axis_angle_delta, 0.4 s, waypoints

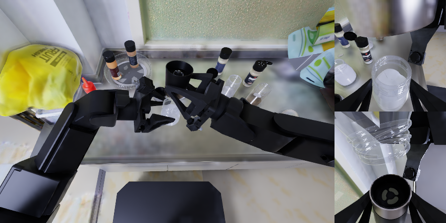R 430 3 242, 45 87 21, -89 41 21, 51. L 423 16 136, 16 -92 -36, -98 -17 0, 55. Base. Camera 216 25 488, 50 -1 -86, 0 -100 1

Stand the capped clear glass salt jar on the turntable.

right position: -0.2 0.0 -2.0; gripper: 4.1
left position: -0.1 0.0 0.0; gripper: 4.3
base: 0.0 0.0 -0.1
